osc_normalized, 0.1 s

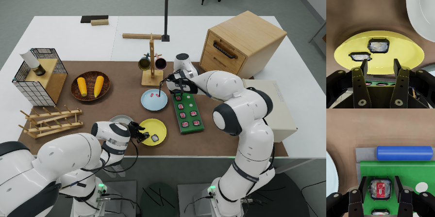R 586 -135 44, 0 0 -100, 17 -99 0, 47. L 299 78 47, 31 -60 -74, 89 46 0, 49. Camera -156 -12 1037, 53 -2 -85, -1 -100 2

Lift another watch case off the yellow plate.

[0.005, 0.082, 0.035, 0.011, -0.033, -0.064, -0.06, 0.000, 0.005, -0.007, 0.000, 0.000, 0.000, -0.10]
